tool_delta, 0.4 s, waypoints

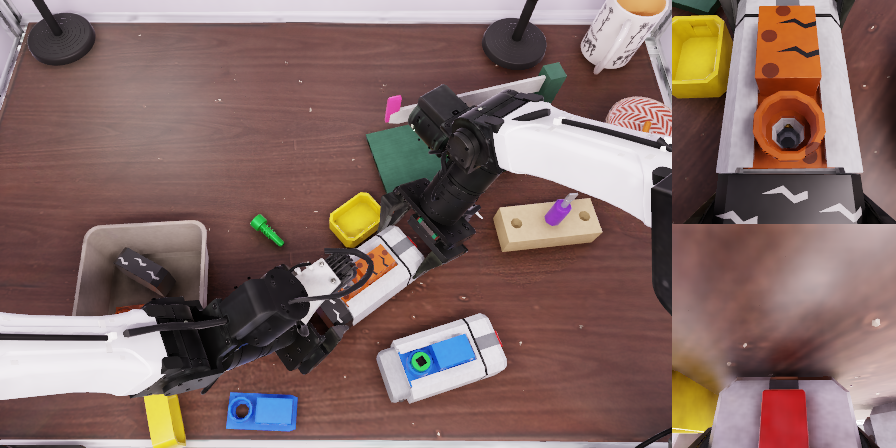R 95 683 282, -44 84 -32, 60 1 -80, 74. L -14 683 200, 57 71 41, 60 -1 -80, 73. Camera 723, 0 90 43, 100 0 0

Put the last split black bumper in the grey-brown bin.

R514500491500500499458 L472501478501500501459
